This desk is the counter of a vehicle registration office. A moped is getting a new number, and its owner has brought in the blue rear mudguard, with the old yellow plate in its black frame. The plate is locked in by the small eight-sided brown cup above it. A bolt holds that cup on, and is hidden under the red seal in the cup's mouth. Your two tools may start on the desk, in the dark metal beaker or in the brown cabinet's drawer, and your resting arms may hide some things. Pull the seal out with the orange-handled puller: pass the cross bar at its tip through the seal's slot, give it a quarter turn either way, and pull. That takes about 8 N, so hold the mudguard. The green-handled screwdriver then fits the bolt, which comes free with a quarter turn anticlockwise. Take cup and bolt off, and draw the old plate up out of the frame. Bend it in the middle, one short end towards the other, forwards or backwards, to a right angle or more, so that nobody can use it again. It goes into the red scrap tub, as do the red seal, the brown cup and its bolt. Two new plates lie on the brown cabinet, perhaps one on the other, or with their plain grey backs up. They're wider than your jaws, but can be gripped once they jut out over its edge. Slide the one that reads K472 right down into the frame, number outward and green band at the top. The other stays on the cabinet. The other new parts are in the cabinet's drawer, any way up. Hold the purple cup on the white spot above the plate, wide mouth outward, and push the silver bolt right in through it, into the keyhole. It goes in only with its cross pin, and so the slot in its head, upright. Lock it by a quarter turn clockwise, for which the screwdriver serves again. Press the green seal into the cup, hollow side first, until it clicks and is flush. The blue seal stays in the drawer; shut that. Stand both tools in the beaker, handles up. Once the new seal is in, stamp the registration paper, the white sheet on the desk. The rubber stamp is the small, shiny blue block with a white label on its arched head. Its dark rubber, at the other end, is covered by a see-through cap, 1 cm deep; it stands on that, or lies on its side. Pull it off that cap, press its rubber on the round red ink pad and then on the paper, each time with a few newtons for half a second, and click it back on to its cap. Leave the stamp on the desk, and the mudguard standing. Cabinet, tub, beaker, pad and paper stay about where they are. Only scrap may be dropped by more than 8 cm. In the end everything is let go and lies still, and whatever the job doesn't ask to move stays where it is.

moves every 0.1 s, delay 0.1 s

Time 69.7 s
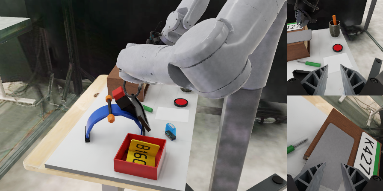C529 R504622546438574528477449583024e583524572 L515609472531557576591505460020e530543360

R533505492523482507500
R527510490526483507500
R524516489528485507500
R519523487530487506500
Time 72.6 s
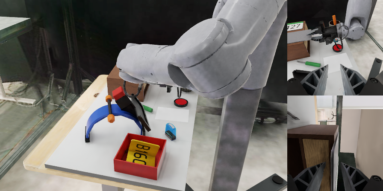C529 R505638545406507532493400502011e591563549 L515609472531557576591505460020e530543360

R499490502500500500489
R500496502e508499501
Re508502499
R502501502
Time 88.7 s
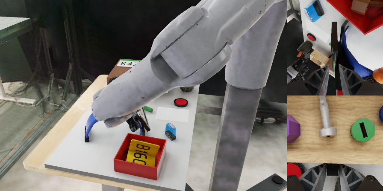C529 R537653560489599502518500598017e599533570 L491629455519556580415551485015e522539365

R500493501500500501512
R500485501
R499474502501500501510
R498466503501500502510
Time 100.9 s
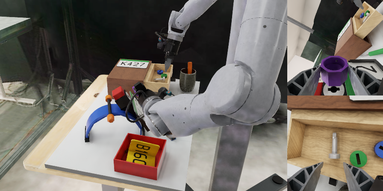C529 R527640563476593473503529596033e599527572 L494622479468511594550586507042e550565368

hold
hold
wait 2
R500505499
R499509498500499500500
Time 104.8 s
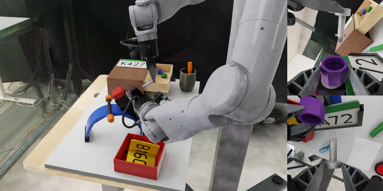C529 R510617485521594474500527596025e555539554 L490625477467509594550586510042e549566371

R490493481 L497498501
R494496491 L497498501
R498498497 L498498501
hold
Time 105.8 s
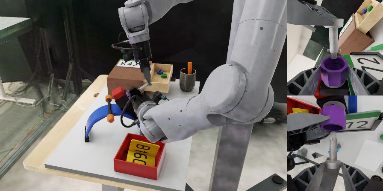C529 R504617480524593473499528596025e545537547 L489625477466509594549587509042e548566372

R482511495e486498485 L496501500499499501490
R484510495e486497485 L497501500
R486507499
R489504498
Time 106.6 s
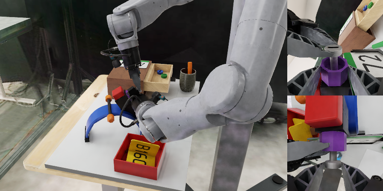C529 R495622478525593472501529596025e540537540 L488625478465509593548587509042e548567372

R497501499e494491497
R496499500
R498500500
R499501500
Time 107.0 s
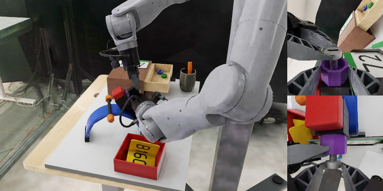C529 R495622478525593472501529596025e538535540 L488625478465509593548587509042e548567372

R499502500
R500503500
R499501500e496493499
Re495491498
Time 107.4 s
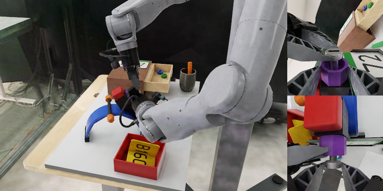C529 R494622478525593472501529596025e538535540 L488625477465509593548587509042e548567372

R498499500
R497499500
R497500499
R498501499
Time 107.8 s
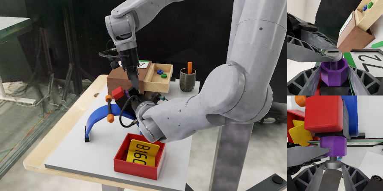C529 R494622478525593472501529596025e537533539 L488626477465510593548587509042e548567372

R497502500
R496502500e495494496
R497501500e495494497
hold
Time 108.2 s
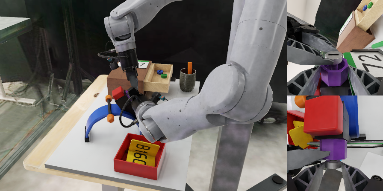C529 R493623478525593472501529596025e536533538 L488626477465510593548587509042e548567372

hold
hold
R499500500500500500514
R499500500500500500508
R507496501500500500505
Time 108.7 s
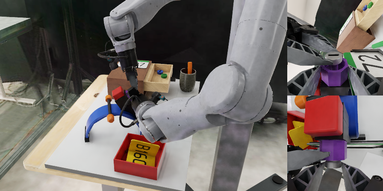C529 R493623478525593472501529596034e536532539 L488625477465509593548587509042e548567372

R515492502
R511494503500501505477
R503499503500503511478e513493521
R502500501500505518488e521496527
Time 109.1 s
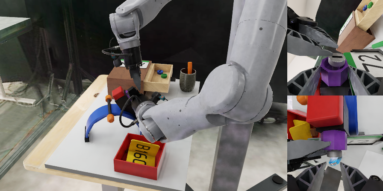C529 R496621478519594472501529596017e539530544 L488625477465509593548587509042e548567372

R502501503501506524500
R505501500500506525500
R509502499500506524500
R509503499500506524500
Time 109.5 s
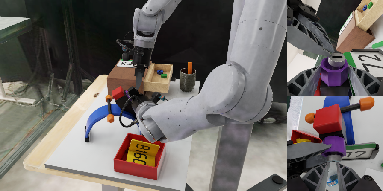C529 R493621478476593474499527596011e550531554 L488625477465509593548587509042e548567372

R510504500500506523500
R509504500500505520500
R510505499500505516500
R507504499500504511500
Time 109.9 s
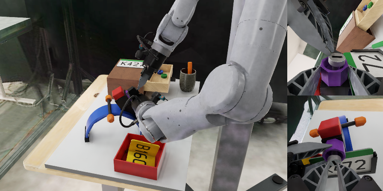C529 R494621478445580477499526596011e558536558 L488625477465509593548587509042e548567372

R508505499500502507500
R502503500500501504500
R502505499
R497504499
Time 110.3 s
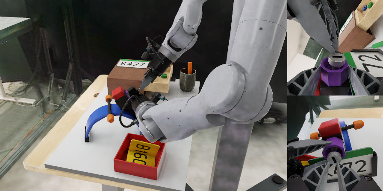C529 R495622478439576479499526597011e559538558 L488625477465509593548587509042e548567372

R495504498
R492505498
R490507498
R491507498
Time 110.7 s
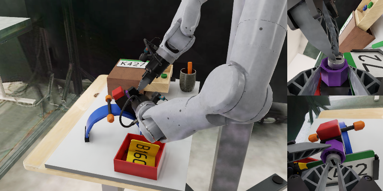C529 R492624478439576479499526596011e558539557 L488625477465509593548587509042e548567372

R492506497
R494504497
R496503498
R498503499
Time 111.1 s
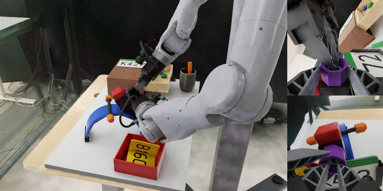C529 R489625477439576479499526597011e556540555 L487625477465509593548587509042e548567372

R499503499
hold
hold
hold
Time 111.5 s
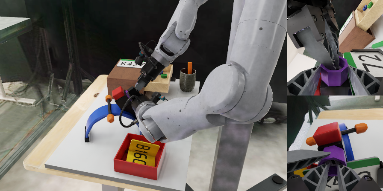C529 R488626477439576479499526596011e557540555 L487625477465509593548587509042e548567372

hold
R506496500
R512492501
R521490506502501500500
R526490510503502500500
R522507518504507501524
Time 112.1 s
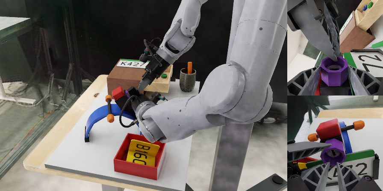C529 R496622478439577481500524597011e559540556 L487625477465509593548587509042e548567372

R515524526506513503524
R515538531508516502513
R515542530508517502500
R514544530508518502500
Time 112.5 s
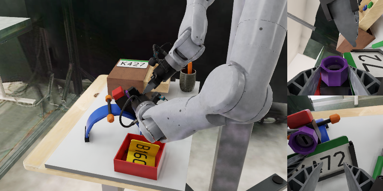C529 R500634492433574504522515597033e562546554 L487625477465509593548587509042e548567372

R515544529508517502500
R514543529509517503500
R514544530509517503500e510532473
R513538524507515502500e512529474
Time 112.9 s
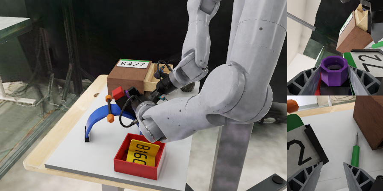C529 R504651505433568530545505589033e563557545 L487625477465509593548587509042e548567372

R513533521506514501500
R508523514505510501500
R505516509503506501500
R502508504501503501500
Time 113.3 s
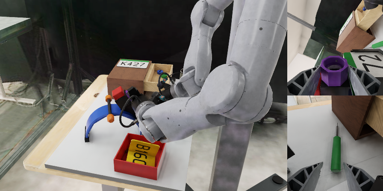C529 R507661513438564545558500581033e566565538 L487625477465509593548587509042e548567372

R501503501e506504498
Re505502500
hold
R501500502
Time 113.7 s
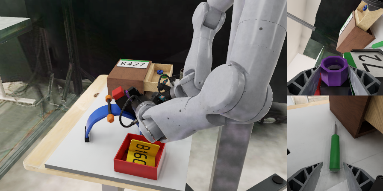C529 R507662512438564545559500581033e567566536 L487625477465509593548587509042e548567372

hold
hold
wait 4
R498503502
R495505503
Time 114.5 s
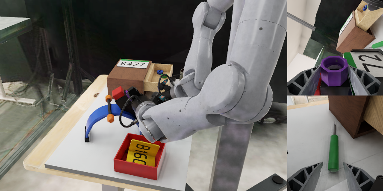C529 R507662513438564545559500581033e567566536 L487625477465509593548587509042e548567372

R492510507
R489512507
R490511508
R491510506
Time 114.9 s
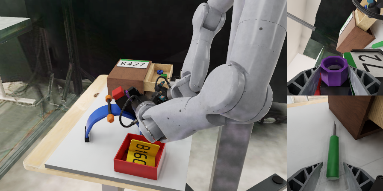C529 R503666516438564545559500581033e568567535 L487625477465509593548587509042e548567372

R494508504e505505494
R496505503e505505496
R500504501500500500466
R500502500500500500466
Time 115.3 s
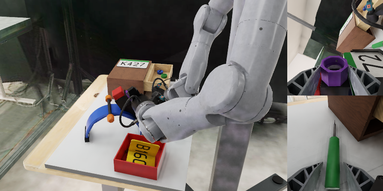C529 R501668518438564545559500581020e568568533 L487625477465509593548587509042e548567372

R500500499500500500480
R500500499500500500481
R500500499500500500481
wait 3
R500488499
R500476499
R500459498500498499490
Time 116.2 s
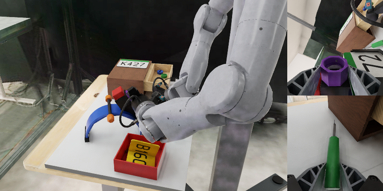C529 R502664517438564545559500581020e568566537 L487625477465509593548587509042e548567372

R502448497500496498490
R507447486498489494490
R514451477497483489490
R518453474496481488490
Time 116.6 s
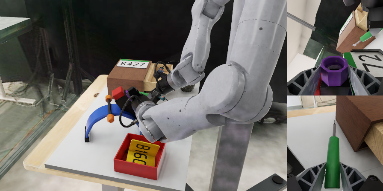C529 R506644510439572535546496589020e568556549 L487625477465509593548587509042e548567372

R518453473496481488490e509472528
R519453472497480487490e508474524
R519453472496480487490
R517452472496481488490
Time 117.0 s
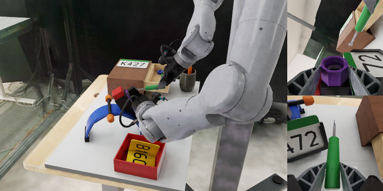C529 R516627497449585513516494599020e569546559 L487625477465509593548587509042e548567372

R516452471496481489490
R513455471496481490490
R511457473497482490490
R497475482498489495490
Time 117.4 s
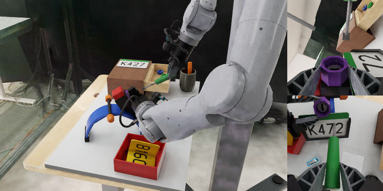C529 R524610485465594497488499599020e567538562 L487625477465509593548587509042e548567372

R483493489499495500490
R485504496
R488504497
R494502499e492495498
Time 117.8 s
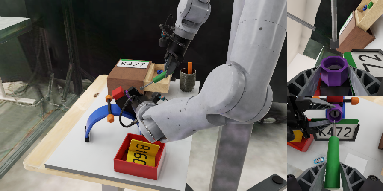C529 R519609482465594495483500599020e563536561 L487625477465509593548587509042e548567372

R498500499e494494499
R498499500
hold
hold
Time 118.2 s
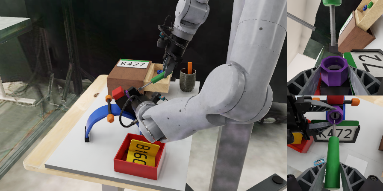C529 R518609482465594494483500599020e561535561 L487625477465509593548587509042e548567372

hold
R497502500
R494504499
R489506499501500499490
R486507498
R486505498
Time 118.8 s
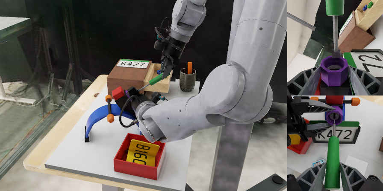C529 R515611482466594495483499599020e559536559 L487625477465509593548587509042e548567372

R490504498
R494502498e492495497
R496501499e492494498
R496501500
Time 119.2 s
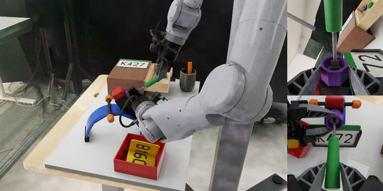C529 R512613481466594495483499599020e557535558 L487625477465509593548587509042e548567372

R496501500
R497501499
R498501498
R499501500
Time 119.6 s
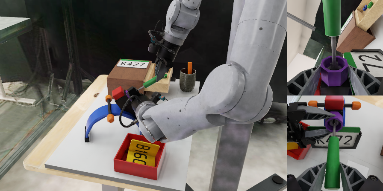C529 R511613481466594495483499599020e556535558 L487625477465509593548587509042e548567372

R499501501
R499500501
R499500501
R499500500
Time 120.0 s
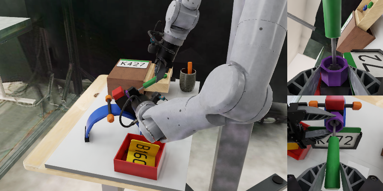C529 R511613481466594495483499599020e555534557 L487625477465509593548587509042e548567372

R499501499e494496498
R498501499e494495498
R498500501
R498500501
R497501500
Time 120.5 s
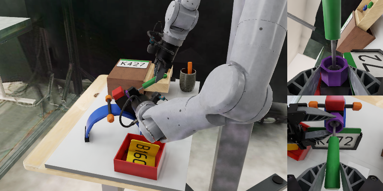C529 R510614481466594495483499599020e554534557 L487625477465509593548587509042e548567372

R498501500
hold
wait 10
R498500500494504499490
R498500500487508497490
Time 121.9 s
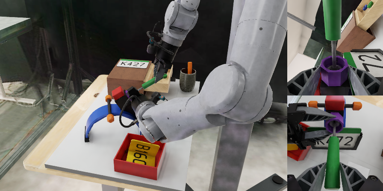C529 R510614480467594493485502599020e557533559 L487626477465510593548587509042e548567372

R498499501478514496490
R499499501471518495490
R500500502469519495490 L502499502
R500500503470519495490 L502499502
